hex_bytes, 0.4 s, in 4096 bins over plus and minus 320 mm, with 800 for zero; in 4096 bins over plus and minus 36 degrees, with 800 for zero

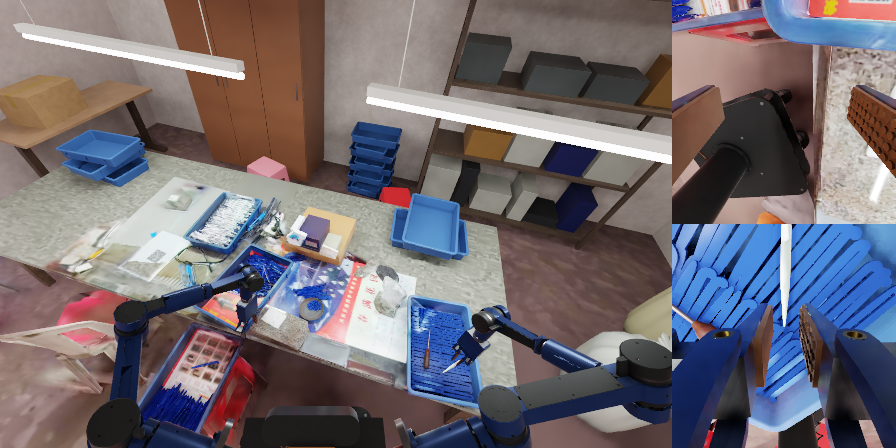R 518 1171 428, -12 99 -7, 50 0 -87, 17. L -328 1198 551, -6 97 -23, 36 24 90, 74. Camera 1298, 2 71 71, 100 -3 0

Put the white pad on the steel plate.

800800800800800800C75717AB58065347B7987002
